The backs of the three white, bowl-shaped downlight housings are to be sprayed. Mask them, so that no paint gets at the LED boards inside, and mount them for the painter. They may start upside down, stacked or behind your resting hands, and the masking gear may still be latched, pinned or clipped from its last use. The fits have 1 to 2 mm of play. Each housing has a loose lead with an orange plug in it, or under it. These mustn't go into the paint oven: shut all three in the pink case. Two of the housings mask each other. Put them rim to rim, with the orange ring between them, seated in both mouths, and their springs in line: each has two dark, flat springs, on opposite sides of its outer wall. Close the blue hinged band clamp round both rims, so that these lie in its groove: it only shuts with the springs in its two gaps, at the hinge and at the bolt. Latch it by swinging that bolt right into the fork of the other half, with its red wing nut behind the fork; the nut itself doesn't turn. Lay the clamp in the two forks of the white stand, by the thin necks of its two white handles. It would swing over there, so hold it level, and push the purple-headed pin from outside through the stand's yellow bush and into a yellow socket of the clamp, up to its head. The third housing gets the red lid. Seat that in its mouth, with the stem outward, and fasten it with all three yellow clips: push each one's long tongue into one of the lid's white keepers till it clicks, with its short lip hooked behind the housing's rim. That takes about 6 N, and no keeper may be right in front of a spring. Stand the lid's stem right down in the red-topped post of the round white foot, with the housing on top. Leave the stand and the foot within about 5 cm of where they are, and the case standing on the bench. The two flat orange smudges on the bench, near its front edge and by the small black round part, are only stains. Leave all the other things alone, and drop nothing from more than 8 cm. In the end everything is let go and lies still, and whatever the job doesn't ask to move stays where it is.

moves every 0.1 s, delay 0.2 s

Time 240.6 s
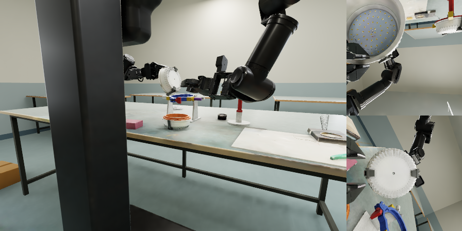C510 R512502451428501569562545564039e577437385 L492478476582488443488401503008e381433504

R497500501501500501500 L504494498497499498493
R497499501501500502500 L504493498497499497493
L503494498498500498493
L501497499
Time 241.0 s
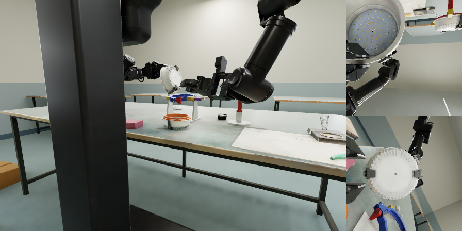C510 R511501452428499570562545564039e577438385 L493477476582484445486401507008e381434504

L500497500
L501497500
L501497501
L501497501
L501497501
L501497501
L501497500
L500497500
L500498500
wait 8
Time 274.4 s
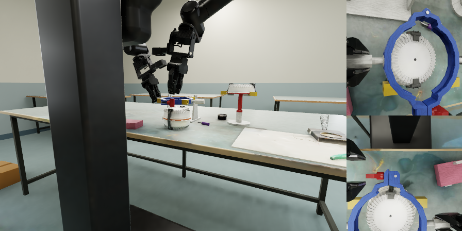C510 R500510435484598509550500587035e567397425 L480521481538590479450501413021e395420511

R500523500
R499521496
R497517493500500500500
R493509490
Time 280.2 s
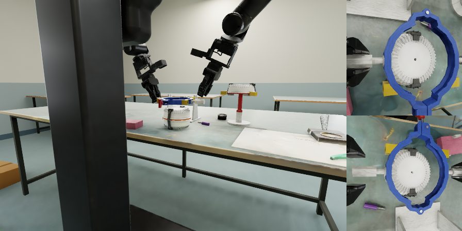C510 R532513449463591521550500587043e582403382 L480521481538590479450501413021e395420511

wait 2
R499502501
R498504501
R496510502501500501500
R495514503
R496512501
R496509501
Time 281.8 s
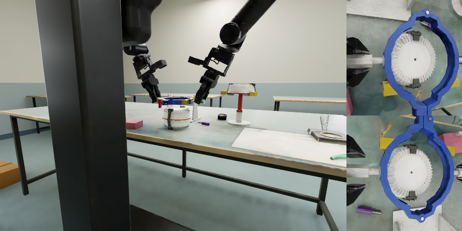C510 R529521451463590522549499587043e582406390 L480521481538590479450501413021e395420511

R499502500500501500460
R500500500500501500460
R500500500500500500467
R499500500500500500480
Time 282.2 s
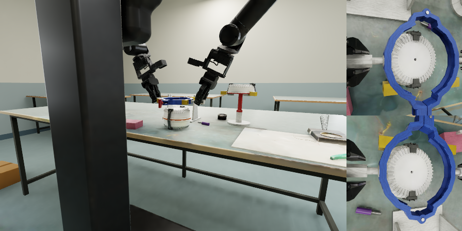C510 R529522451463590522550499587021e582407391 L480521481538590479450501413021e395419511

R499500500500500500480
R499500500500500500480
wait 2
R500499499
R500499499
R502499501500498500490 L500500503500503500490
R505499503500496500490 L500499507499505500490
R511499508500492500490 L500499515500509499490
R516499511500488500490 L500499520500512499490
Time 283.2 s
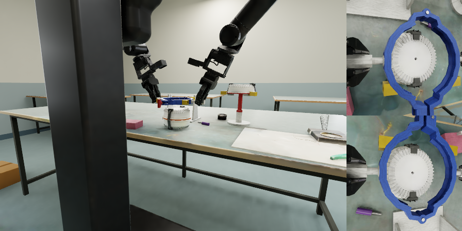C510 R530522451462590521548500588021e581407392 L479521482537590477447500415021e395419511

R518504513500487499490 L501504521500513500490
R517509512501487499490 L502509521500512500490
R512517508500491500490 L501517514500509500490
R507523505500495500490 L500523508500505500490
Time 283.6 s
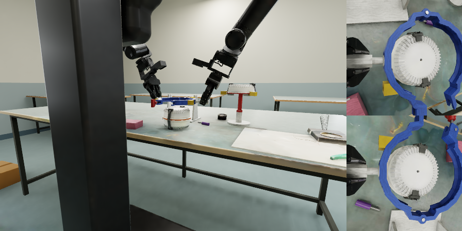C510 R536523456460590514531499595021e581407396 L480522490533590470432500427021e396418511

R502527500 L498528502
R500526499 L498528500
R500518498 L498519499
R500515499 L498516499
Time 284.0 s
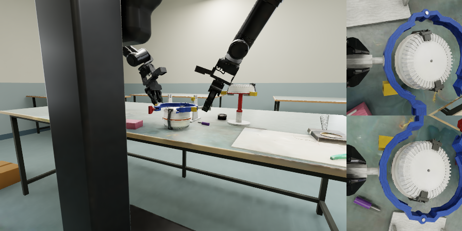C510 R538533457459590512527499596021e579412402 L480532492532590469429501430021e400422511

R501514500 L499515500
R501513499 L498515499
R501507499 L498509500
R500506500 L499507500
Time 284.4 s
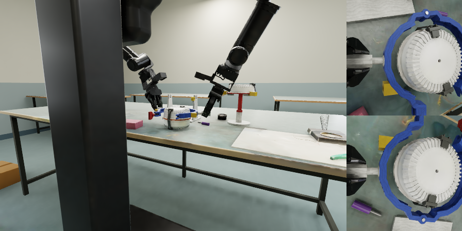C510 R538538457459590512527499596021e579416405 L480537492532590469429501430021e402426511

R501507501 L499508501
R501507500 L498509500
R501506500 L499507500
R501505500 L499507500
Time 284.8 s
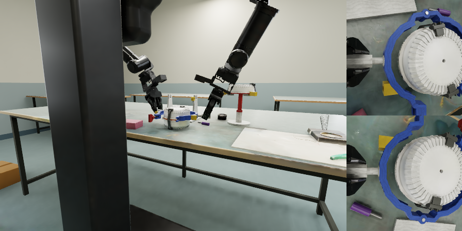C510 R538541457459590512527499596021e578418406 L480539492531590469429500430021e403428510

R500503500 L499505500
R500503500 L498505500
R501504500 L498506501
R501504500 L498505500
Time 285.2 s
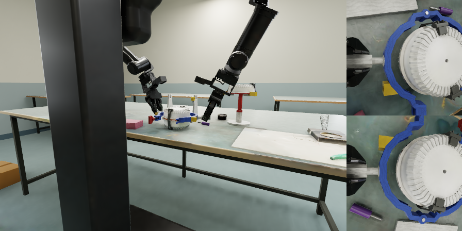C510 R538542457459590512527499596021e578419406 L480541492531590469429500430021e403429510

R501502500 L499503500
L499502501
L499502501
L499502500
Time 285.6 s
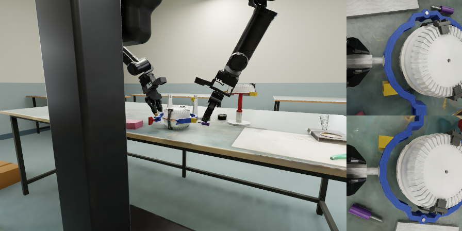C510 R538543457459590512527499596021e578420406 L480542492532590469429501430021e403429510

L498502500
L498501500
L498501501
L498501501
L498501500
L498501500
L498501500
L498501500
L498501500
R499500499 L498501500
R498500499500501500490 L499501499500499501490
R495500497500504501490 L499501496500497501490
R493500496500506501490 L499500494500495500490
R491500494500507501490 L499500491500493500490
R490500493500507500490 L499500489500492500490
R490500493499507500490 L499500488499493500490
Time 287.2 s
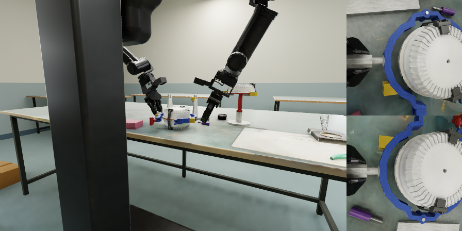C510 R536543456459590515533499594021e578420405 L480542490533590472434501425021e402430510

R490499494499507500490 L499500489499493500490
R491499495500507500490 L501500491500493500490
R492500495500506500490 L501500491500494500490
R494500496500503501490 L500500494499496500490
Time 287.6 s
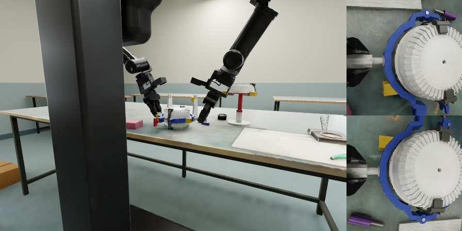C510 R532543453462590520544499590021e579420403 L480542485536590476442501418021e401431509

R495500497500502501490 L500500495499497500490
R495500498500503500490 L501500496500497500490
R494500497500503500490 L501500495500497500490
R495499497500503500490 L501500495499496500490
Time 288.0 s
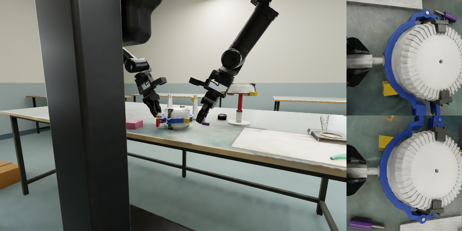C510 R530543452462590521548499588021e579420402 L480542483537590477446501416021e400432509

R495499498499503500490 L501499495499496500490
R495500498500503500490 L501499496500497500490
R496500499 L500500498
R497500499 L500500498
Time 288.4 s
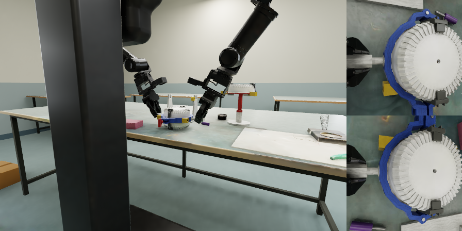C510 R529543452463590523551499586021e579420401 L480542482538590479449501414021e400432509

hold
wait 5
R499499500500500501520
R499499500500500501520
R500499500500500500517
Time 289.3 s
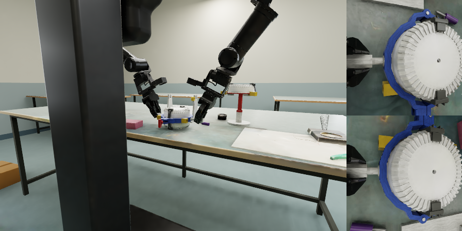C510 R528543452463590523552499586028e579421401 L480542481538590478450500414021e400433509

R502501498499500499506
R502501499
hold
hold
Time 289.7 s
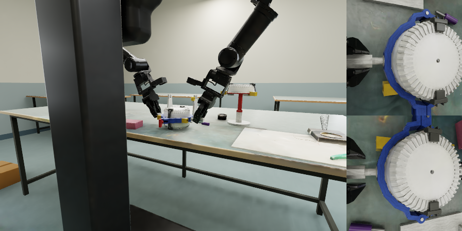C510 R528543452463590523552500586039e579420401 L480542481538590478450500414021e400433509

R504496498
R506491497
R508478495
R510468493
R499464493499500497500
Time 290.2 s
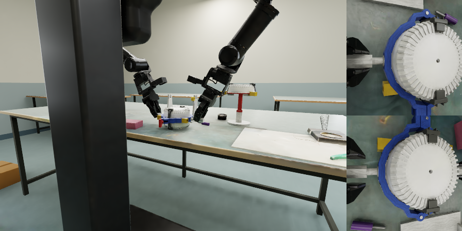C510 R529537450463590522552500586039e580416398 L480542481538590478450500414021e400433509

R487466491498500496500
R473475490499499497500
R470486489499499496500
R466491487498498497500
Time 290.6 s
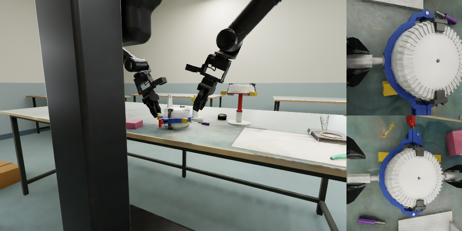C510 R525527447467592521552499585039e581410396 L480542481538590478450500414021e400433509

R464493487498498497500
R464496486497499497500
R463497486497499498500e492514526
R477499491e495511514
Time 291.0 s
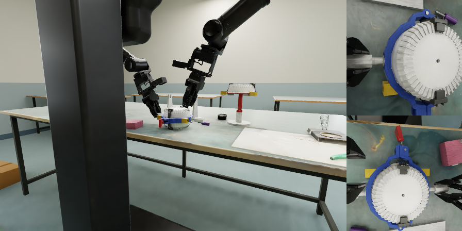C510 R510523442473595518552499585039e579411404 L480542481538590478450500414021e400433509

R476500490499499499500
R472502489498499497500
R462501485497498497500
R477501491
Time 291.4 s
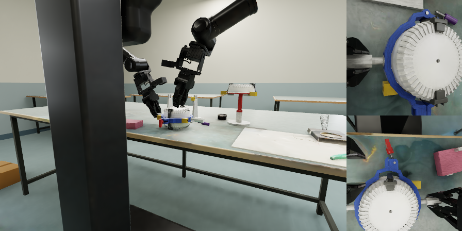C510 R501523439475596516552499586039e576415412 L480542481538590478450500414021e400433509

R477503490498499499500
R473506489498500497500
R465506486498499498500
R477505491
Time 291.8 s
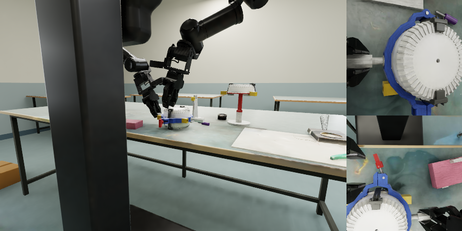C510 R489524434480597514552499586039e569422423 L480542481538590478450500414021e400433509

R482506493498499499500
R484508494499500497500
R483507493
R486507493498499499500
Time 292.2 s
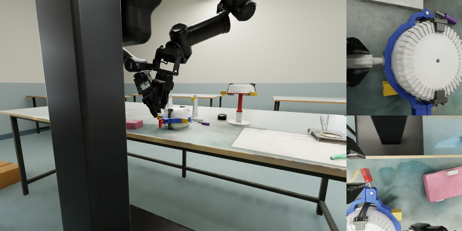C510 R482526432482598512551499586039e562427430 L480542481538590478450500414021e400433509

R489506496
R491504497
R495503497
R496504498499500499500e497510498
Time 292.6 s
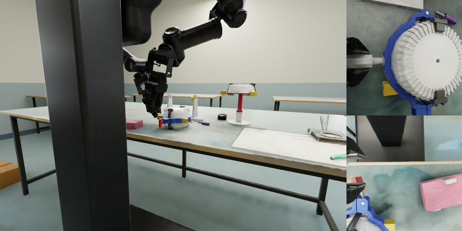C510 R477528430483598511550500586039e557432434 L480542481538590478450501414021e400433509

R497505499e497511498
R495505498
R497504498
R497504498500500499500
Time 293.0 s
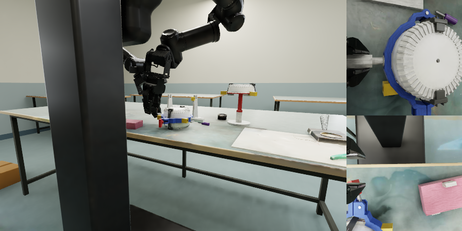C510 R475529430483598510550500586039e555435434 L480542481538590478450501414021e400433509

R498504499
R499503499
Re501505497
Re501505497
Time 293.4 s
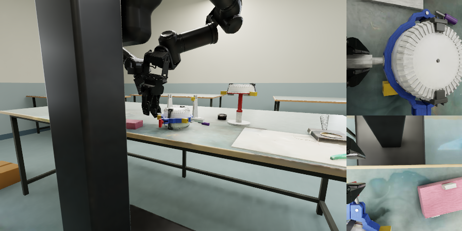C510 R475530430484598510550499586039e555436435 L480542481538590478450501414021e400433509

hold
hold
hold
hold
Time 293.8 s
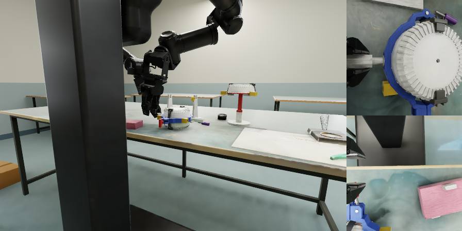C510 R475531430484598510550499586039e555437434 L480542481538590478450501414021e400433509

R501505500
R501509500
R501516498
R500521498
R502520496
R505516495499500501500e505511488
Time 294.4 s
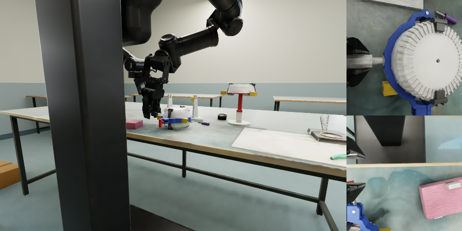C510 R475536430484598511551499586039e555439433 L480542481538590478450501414021e400433509

R510509494e511506486
R514503494
R515500496
R517500498
